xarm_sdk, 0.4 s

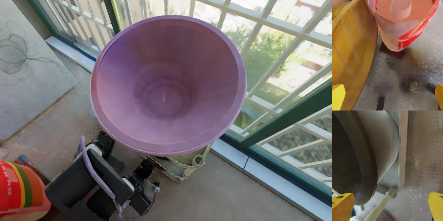R -179 -139 180, -31 -43 -85, 54 65 -53, 77. L 249 72 633, 48 -14 -87, -26 -97 1, 94. Camera -270 -53 958, -3 -46 -89, -100 6 0
right.set_servo_cartesian([-179.4, -139.3, 180.1, -148.0, 1.7, 141.3])
right.set_gripper_position(697)
left.set_servo_cartesian([249.2, 71.9, 632.7, 179.3, -29.7, -14.8])
left.set_gripper_position(850)

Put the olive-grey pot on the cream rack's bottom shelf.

right.set_servo_cartesian([-177.9, -132.7, 183.4, -147.6, 0.5, 142.2])
right.set_gripper_position(702)
left.set_servo_cartesian([249.4, 71.9, 632.9, 179.3, -29.8, -14.8])
